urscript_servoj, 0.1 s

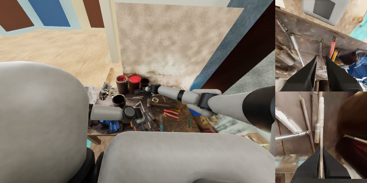R joints -40 17 -62 -77 -25 34 -48, 565 -16 23, 25 16 -95, 95 15 27, 8. L joints -41 47 -90 -125 -65 15 -72, 304 40 38, 13 5 -99, -35 94 0, 24. Torso joints 560. Base. Camera 65 62 614, 69 -1 -73, 1 -100 3
servoj([-0.6962, 0.3036, -1.0843, -1.3458, -0.4293, 0.5868, -0.8415]) # right
rq_move(233) # right
servoj([-0.7206, 0.8131, -1.5786, -2.1750, -1.1334, 0.2601, -1.2569]) # left
rq_move(187) # left
set_torso([0.560])
set_base([0.000, 0.000, 0.0000])

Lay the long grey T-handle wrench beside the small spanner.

servoj([-0.6975, 0.3036, -1.0809, -1.3458, -0.4300, 0.5845, -0.8406]) # right
rq_move(255) # right
